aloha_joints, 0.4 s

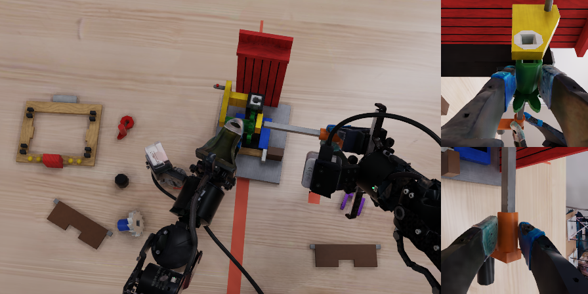R joints 22 47 -53 82 -15 13 -2, 349 -121 124, 64 46 -61, 71 -7 70, 16. L joints -2 7 9 51 -81 -37 6, 353 11 123, 94 -35 0, 0 0 100, 18. Camera 45 9 909, 33 3 -94, 9 -100 0
[-0.041, 0.121, 0.153, 0.893, -1.419, -0.650, 0.111, 0.19, 0.385, 0.827, -0.926, 1.438, -0.269, 0.225, -0.033, 0.17]

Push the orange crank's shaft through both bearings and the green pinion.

[-0.071, 0.108, 0.153, 0.853, -1.437, -0.671, 0.143, 0.00, 0.385, 0.826, -0.926, 1.438, -0.269, 0.225, -0.035, 0.00]
